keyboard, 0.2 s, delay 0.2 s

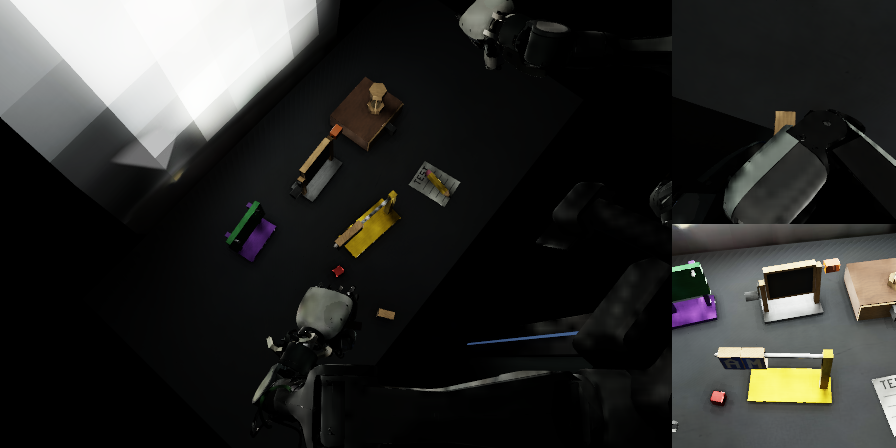R 319 820 631, -19 98 -8, -37 0 93, 30, tips -48 -100 66, -48 -44 71, -30 -74 2, -42 -74 -12, -52 -71 -29. L 29 926 62, 56 82 -10, 15 1 99, 14, tips 12 -89 76, 12 -48 77, 18 -73 14, 36 -72 6, 55 -70 -2. Camera 1011, 0 96 29, 100 0 0

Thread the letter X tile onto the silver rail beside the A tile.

R> z6 L> a12 r4 w19 q8 x14
